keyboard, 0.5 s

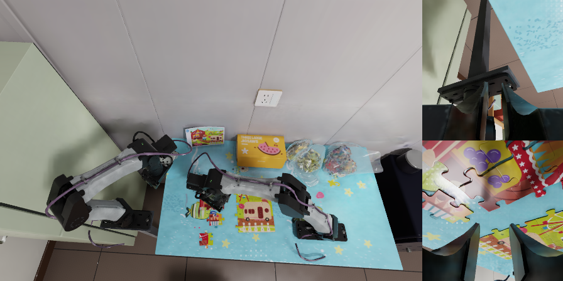R 53 961 203, 4 100 -1, 57 -1 82, 35. L -223 885 267, 0 100 0, 86 0 -52, 16. Camera 1001, 0 88 47, 100 -1 0

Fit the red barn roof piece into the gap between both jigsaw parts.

R> a21 r2 s56 i1 e19 x8 L> x1
